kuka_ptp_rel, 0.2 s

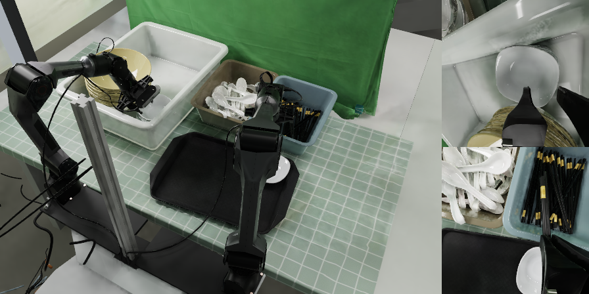R joints 17 106 -83 0 45 2, 437 -157 127, 42 13 -90, 30 -95 0, 10. L joints -8 83 -55 -4 43 100, 326 241 117, 36 -10 -93, -89 25 -38, 45. Camera -449 -484 1009, 60 34 -73, 49 -87 0

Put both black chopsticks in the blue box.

R: PTP_REL {A1 -2.22, A2 4.57, A3 -6.37, A4 1.75, A5 1.76, A6 -3.77}
R: GRIP(0.0)
L: GRIP(46.1)
